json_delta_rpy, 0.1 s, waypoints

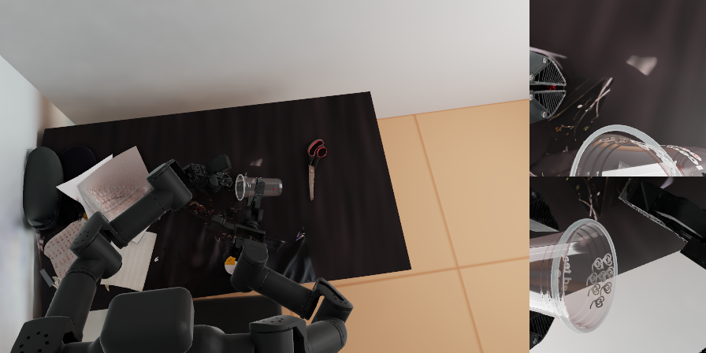R 491 -198 96, 93 -15 -35, 28 -34 90, 76. L 528 -92 17, 17 -47 -86, -95 -32 -1, 7. Camera 117 -212 1386, 30 -1 -95, -3 -100 0

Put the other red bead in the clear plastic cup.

{"right": {"position": {"x": -0.1, "y": 0.0, "z": 1.0}, "grip": 0.67}, "left": {"position": {"x": -2.0, "y": 0.1, "z": 6.0}, "rotation": {"roll": -0.3, "pitch": 0.3, "yaw": 0.1}, "grip": 0.00}}
